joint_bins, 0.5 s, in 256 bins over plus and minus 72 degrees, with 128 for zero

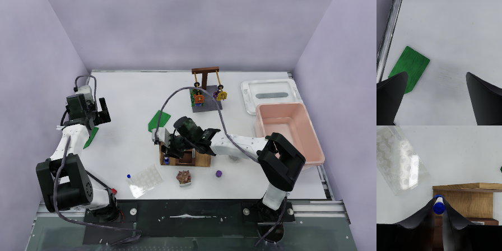R joints 55 100 63 -6 -26 -24, 210 95 96, 3 79 -61, 100 -1 4, 11. L joints 14 80 50 -10 0 0, 367 406 123, 74 21 -64, 27 -96 0, 92. Camera -174 6 948, 52 0 -86, 0 -100 0

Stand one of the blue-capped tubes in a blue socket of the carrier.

129 130 128 128 128 129 0 128 128 128 128 128 128 255
